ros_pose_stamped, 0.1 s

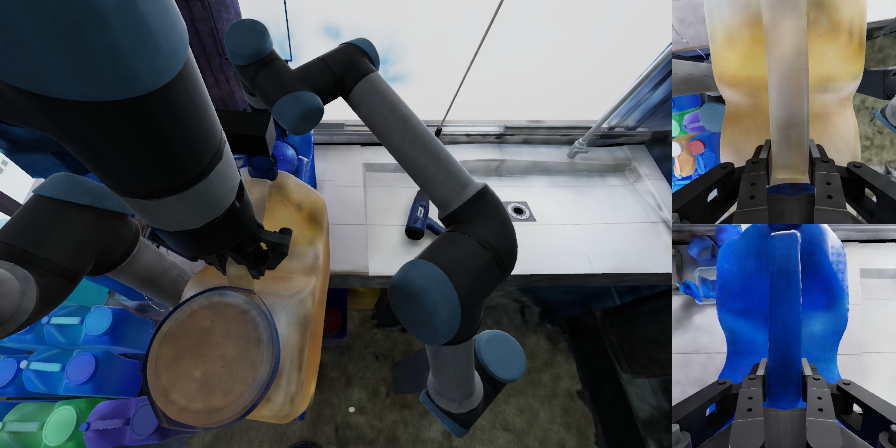R 498 148 438, 26 0 -97, -1 -100 -1, 25. L 50 118 684, 0 1 -100, -12 -99 -1, 27. Camera -85 15 1028, 48 -2 -88, -1 -100 1
right_pose: {position: {x: 0.4979, y: 0.1482, z: 0.4380}, orientation: {x: -0.991, y: 0.008, z: -0.132, w: 0.002}}
right_gripper: {position: 0.0254}
left_pose: {position: {x: 0.0502, y: 0.1175, z: 0.6842}, orientation: {x: -0.998, y: 0.060, z: -0.001, w: 0.003}}
left_gripper: {position: 0.0270}

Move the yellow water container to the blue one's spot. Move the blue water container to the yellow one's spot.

right_pose: {position: {x: 0.4964, y: 0.1540, z: 0.4339}, orientation: {x: -0.992, y: 0.008, z: -0.130, w: 0.000}}
right_gripper: {position: 0.0000}
left_pose: {position: {x: 0.0503, y: 0.1177, z: 0.6843}, orientation: {x: -0.998, y: 0.061, z: -0.001, w: 0.002}}
left_gripper: {position: 0.0004}
